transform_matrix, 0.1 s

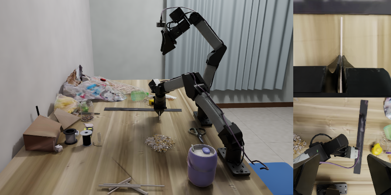R 249 -271 425, 78 -5 -62, 0 -100 7, 87. L 257 -314 19, -7 -68 -73, -100 10 0, 2. Camera 424 1114 597, -6 -95 -31, -100 6 0
right matrix: 0.621 0.000 0.784 0.249 0.056 -0.997 -0.045 -0.271 0.782 0.072 -0.619 0.425; gripper: 0.087
left matrix: -0.067 -0.995 -0.068 0.257 -0.729 0.096 -0.677 -0.314 0.681 0.004 -0.732 0.019; gripper: 0.002

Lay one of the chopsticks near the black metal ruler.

right matrix: 0.620 -0.001 0.784 0.249 0.056 -0.997 -0.045 -0.270 0.783 0.072 -0.618 0.425
left gripper: 0.000
